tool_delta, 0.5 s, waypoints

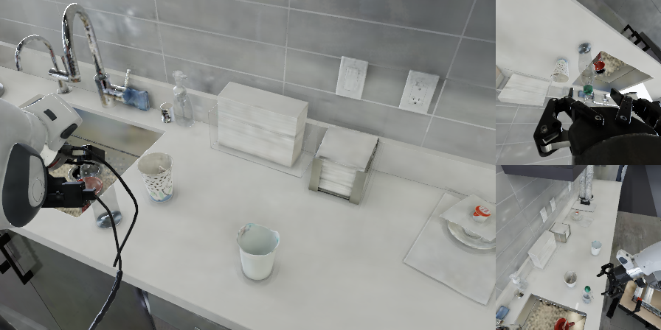R -349 536 615, -1 77 64, -100 0 -1, 88. Camera 950, 0 66 75, 100 0 0

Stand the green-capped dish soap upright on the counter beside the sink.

R497501500500500500501
